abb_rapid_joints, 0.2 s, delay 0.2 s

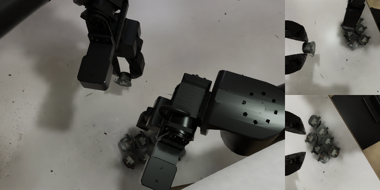R joints -71 -35 101 -131 27 40 75, 305 -11 78, 9 13 -99, 52 84 16, 41. L joints -95 11 -115 -56 -18 -66 -47, 440 33 102, -14 -5 -99, 38 92 -10, 27. Camera 149 51 827, 31 -6 -95, -19 -98 0
T_ROB_R: MoveAbsJ [-71.3,-35.2,100.9,-131.2,26.7,40.3,74.6], vmax, fine, tool0;
T_ROB_R: g_MoveTo 41.4;
T_ROB_L: MoveAbsJ [-95.4,11.4,-115.2,-55.5,-17.7,-65.8,-47.0], vmax, fine, tool0;
T_ROB_L: g_MoveTo 27.2;

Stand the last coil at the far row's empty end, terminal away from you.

T_ROB_R: MoveAbsJ [-75.4,-57.5,106.5,-138.7,52.0,3.6,49.3], vmax, fine, tool0;
T_ROB_R: g_MoveTo 47.6;
T_ROB_L: MoveAbsJ [-106.9,15.8,-121.7,-85.8,38.9,1.6,-75.8], vmax, fine, tool0;
T_ROB_L: g_MoveTo 15.7;
